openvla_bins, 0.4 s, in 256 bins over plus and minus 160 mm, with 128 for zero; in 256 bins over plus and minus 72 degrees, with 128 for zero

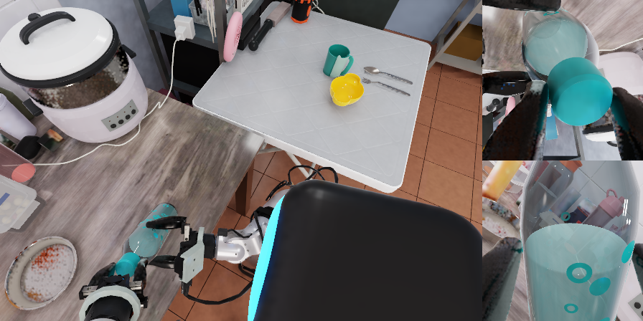R -183 168 497, -99 -8 -8, 9 -98 -17, 67. L -194 180 415, -22 -21 95, -98 1 -22, 37. Camera 697, 0 -48 -88

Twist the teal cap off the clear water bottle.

128 128 129 128 128 128 85 128 128 128 128 128 128 0
